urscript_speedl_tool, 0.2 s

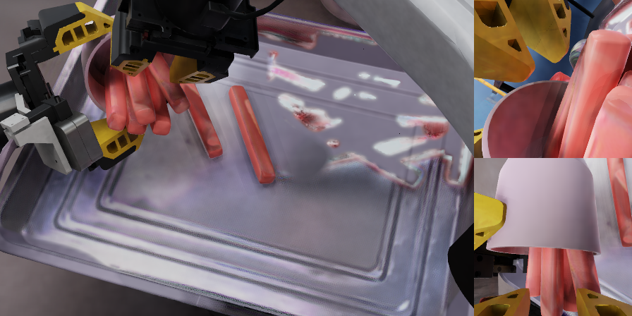R -95 442 337, -46 89 4, 88 46 7, 30. L -133 483 360, 91 1 41, 21 85 -48, 84. Camera 845, -5 87 49, 100 6 0

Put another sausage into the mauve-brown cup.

speedl(in_tool([-0.016, 0.040, -0.084, -0.09, 0.17, -0.12]), a=5) # right
rq_move(174) # right
speedl(in_tool([0.000, 0.000, 0.000, 0.00, 0.00, 0.00]), a=5) # left
rq_move(56) # left
